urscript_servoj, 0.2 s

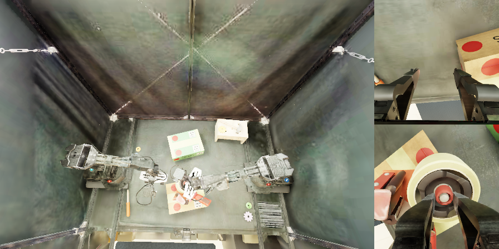R joints 12 10 -2 -10 62 38, -70 9 190, 8 36 -93, 93 -37 -6, 23. L joints -2 -9 35 -17 64 101, -60 184 119, -26 0 -97, -10 -99 3, 52. Camera -175 8 1137, 44 0 -90, 2 -100 1
servoj([0.2056, 0.1673, -0.0303, -0.1760, 1.0744, 0.6574]) # right
rq_move(146) # right
servoj([-0.0373, -0.1630, 0.6052, -0.2968, 1.1156, 1.7601]) # left
rq_move(10) # left

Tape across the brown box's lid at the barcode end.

servoj([0.2312, 0.2729, -0.1933, -0.1903, 1.2267, 0.8226]) # right
rq_move(255) # right
servoj([-0.0406, -0.1722, 0.5971, -0.2961, 1.1200, 1.7728]) # left
rq_move(4) # left
